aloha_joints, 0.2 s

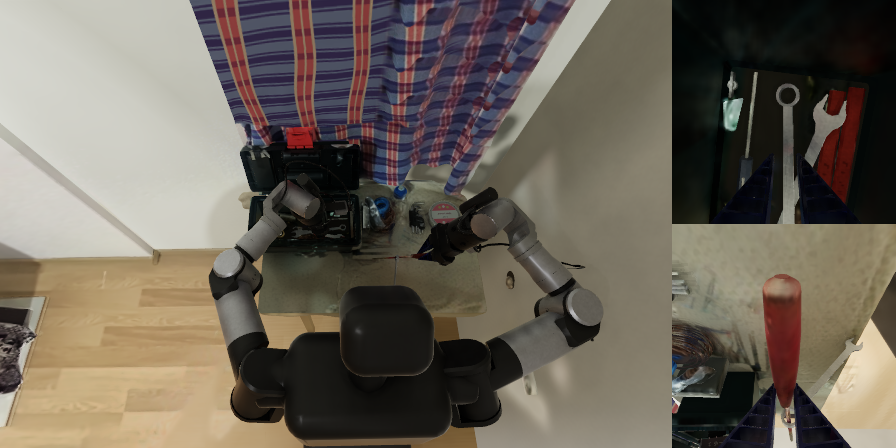R joints -54 -81 33 -105 -111 81 36, 351 -209 145, 0 40 -92, -100 0 0, 17. L joints -76 40 -54 -65 82 75 133, 507 81 36, 12 -32 -94, -99 -15 -8, 22. Camera -28 55 1185, 43 -1 -90, -3 -100 -1
[-1.332, 0.703, -0.939, -1.134, 1.424, 1.310, 2.325, 0.22, -0.934, -1.420, 0.571, -1.825, -1.942, 1.411, 0.631, 0.17]

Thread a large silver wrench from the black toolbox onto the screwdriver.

[-1.324, 0.695, -0.943, -1.129, 1.420, 1.300, 2.332, 0.21, -0.934, -1.420, 0.571, -1.825, -1.942, 1.411, 0.631, 0.00]
